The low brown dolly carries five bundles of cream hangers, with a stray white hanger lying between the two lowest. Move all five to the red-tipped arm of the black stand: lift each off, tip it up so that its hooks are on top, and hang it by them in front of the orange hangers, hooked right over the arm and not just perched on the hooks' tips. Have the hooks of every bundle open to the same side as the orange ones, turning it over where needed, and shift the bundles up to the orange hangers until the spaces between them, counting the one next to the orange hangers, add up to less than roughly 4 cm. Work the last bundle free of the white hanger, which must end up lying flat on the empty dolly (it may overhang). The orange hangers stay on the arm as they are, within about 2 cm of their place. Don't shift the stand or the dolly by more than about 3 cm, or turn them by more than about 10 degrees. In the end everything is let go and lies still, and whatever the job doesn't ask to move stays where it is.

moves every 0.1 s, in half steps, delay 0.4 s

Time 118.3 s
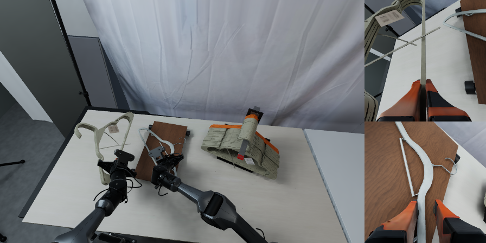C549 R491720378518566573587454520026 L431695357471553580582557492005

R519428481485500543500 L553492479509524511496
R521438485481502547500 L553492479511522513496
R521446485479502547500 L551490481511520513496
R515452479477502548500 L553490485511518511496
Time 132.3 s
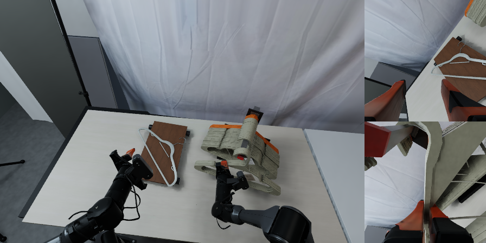C549 R554693360521515597541588477005 L463650338512536592554575463050

R506500536504500506496
R506494534504500506496
R504494530502500506496
R502496526
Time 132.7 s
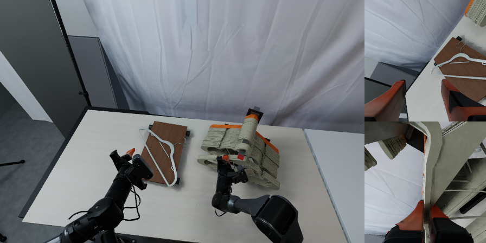C549 R557697368522513597541588478005 L463651338512536592554575463050

R499498520
R501498520502504504496
R501498520502510504496
R501498522502514504496
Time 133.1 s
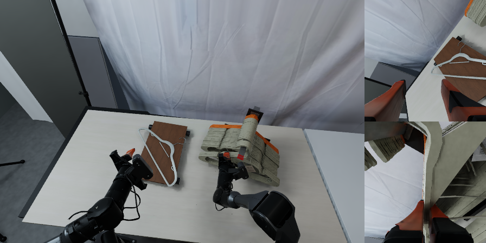C549 R559697372523512597541589479005 L463651338512537592554575463050

R505496516502512504496
R505494508502508504496
R502494504
R500494504
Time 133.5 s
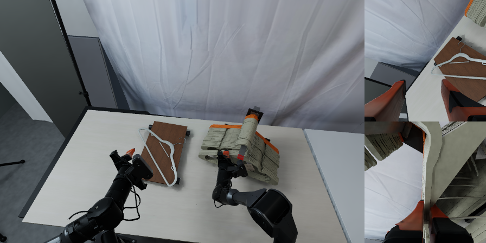C549 R559698375526512596540589478005 L463651338512537592554575463050

R500492504
R500492504
R500494504
R500496502
